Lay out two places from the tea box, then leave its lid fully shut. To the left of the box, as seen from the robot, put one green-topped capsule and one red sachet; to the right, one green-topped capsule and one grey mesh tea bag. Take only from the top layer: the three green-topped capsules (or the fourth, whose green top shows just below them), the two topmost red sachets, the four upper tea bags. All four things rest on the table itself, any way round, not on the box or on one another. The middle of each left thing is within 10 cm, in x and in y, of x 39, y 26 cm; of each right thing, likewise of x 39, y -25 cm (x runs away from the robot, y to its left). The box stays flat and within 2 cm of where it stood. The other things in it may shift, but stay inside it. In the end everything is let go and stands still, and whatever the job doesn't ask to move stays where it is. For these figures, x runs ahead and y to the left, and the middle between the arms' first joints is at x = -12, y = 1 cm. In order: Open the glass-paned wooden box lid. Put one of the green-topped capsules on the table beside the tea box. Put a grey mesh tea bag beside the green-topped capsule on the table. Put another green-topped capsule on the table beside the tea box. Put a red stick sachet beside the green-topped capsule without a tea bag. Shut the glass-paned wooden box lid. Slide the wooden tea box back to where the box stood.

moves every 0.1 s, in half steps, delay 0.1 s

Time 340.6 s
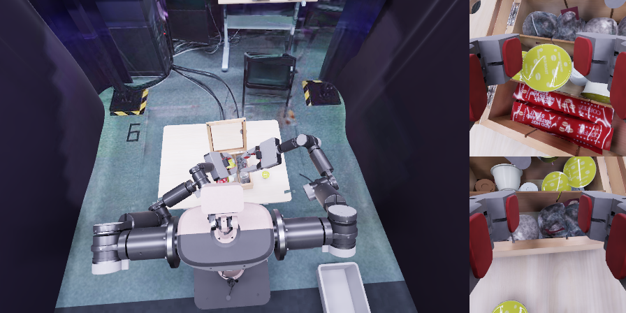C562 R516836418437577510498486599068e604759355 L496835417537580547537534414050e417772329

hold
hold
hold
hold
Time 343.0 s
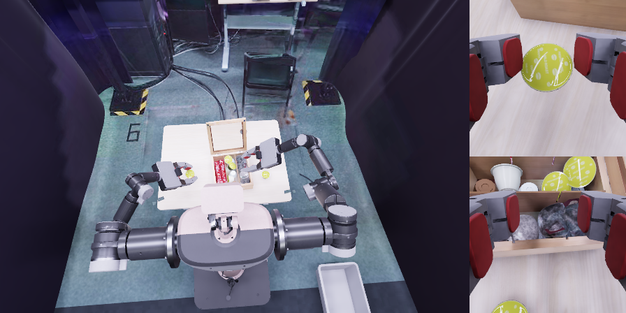C562 R516836418437577510498486599069e604759355 L438836401548577542540523412050e373784307

L486578495
L496574496
L498564496
L498548498
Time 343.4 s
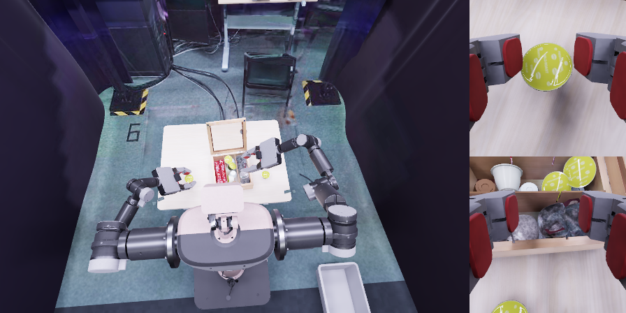C562 R516836418437577510498486599071e604759355 L435852400548577542541523411050e372786301

L498532498
L500516498
L500504498
L500500500
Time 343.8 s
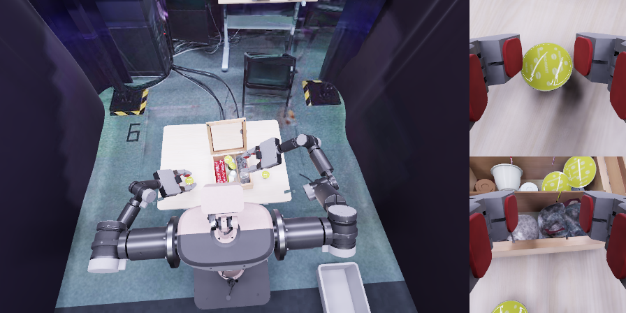C562 R516836418437577510498486599070e604759355 L435856400548577542541522411050e373786299

hold
hold
hold
hold
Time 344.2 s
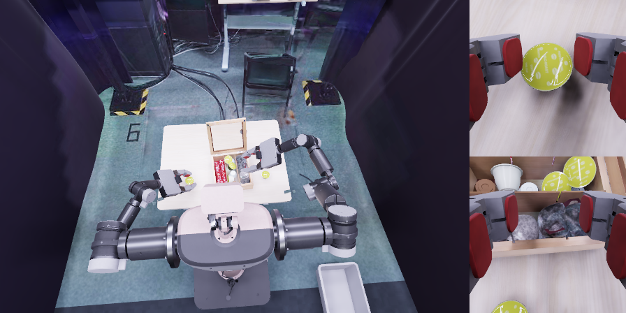C562 R516836418437577510498486599069e604759355 L435856400548577542541522411050e373786299

hold
hold
hold
hold
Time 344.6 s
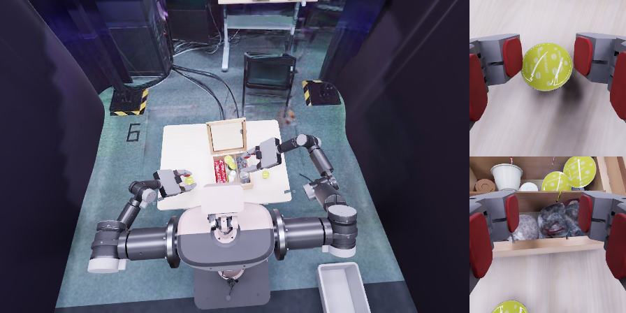C562 R516836418437577510498486599068e604759355 L435856400548577542541522411050e373786299

hold
hold
hold
hold
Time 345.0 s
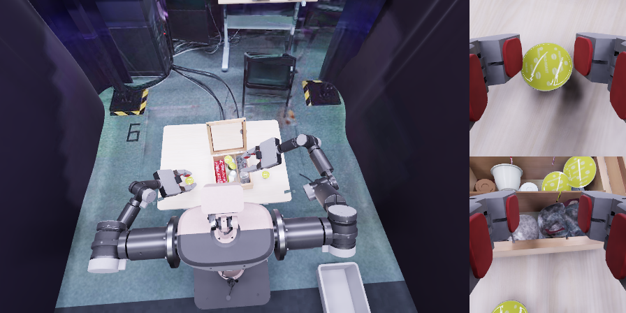C562 R516836418437577510498486599068e604759355 L435856400548577542541522411050e373786299

hold
hold
hold
hold
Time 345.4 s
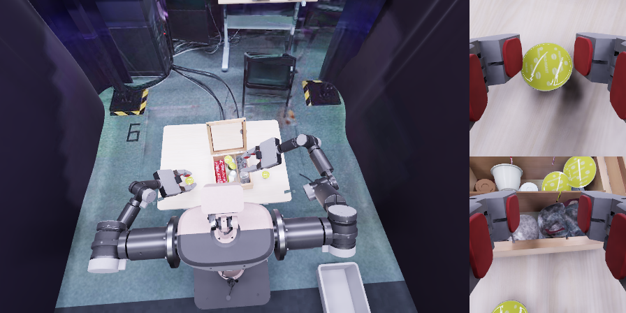C562 R516836418437577510498486599069e604759355 L435856400548577542541522411050e373786299

hold
hold
hold
hold
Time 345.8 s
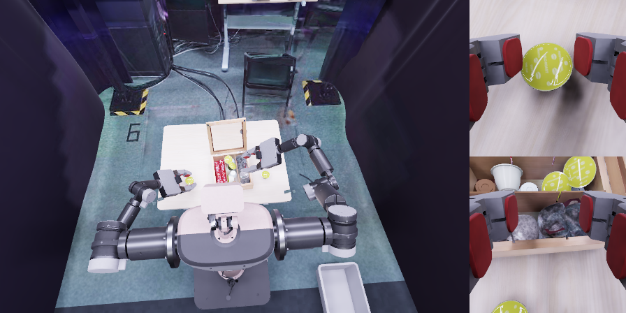C562 R516836418437577510498486599070e604759355 L435856400548577542541522411050e373786299

hold
hold
hold
hold
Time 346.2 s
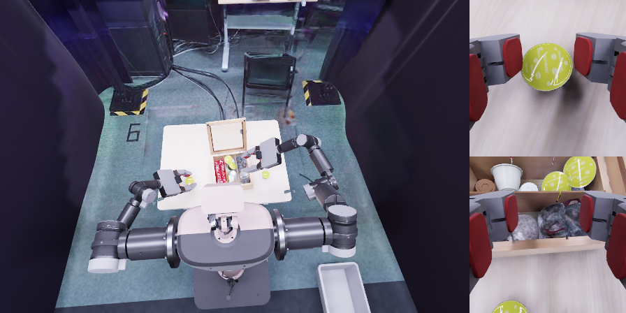C562 R516836418437577510498486599069e604759355 L435856400548577542541522411050e373786299

hold
hold
hold
hold
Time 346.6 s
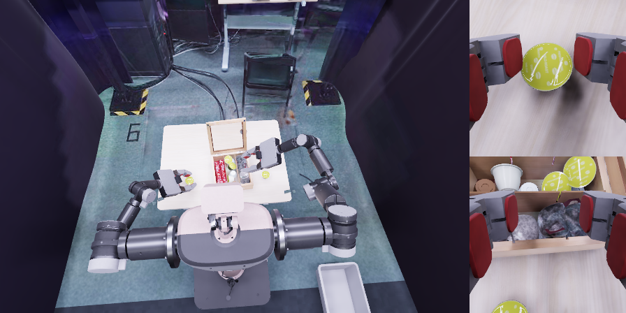C562 R516836418437577510498486599069e604759355 L435856400548577542541522411050e373786299

hold
hold
hold
hold
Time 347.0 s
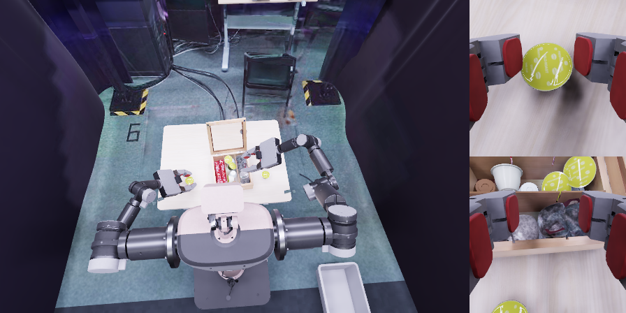C562 R516836418437577510498486599068e604759355 L435856400548577542541522411050e373786299

hold
hold
hold
hold
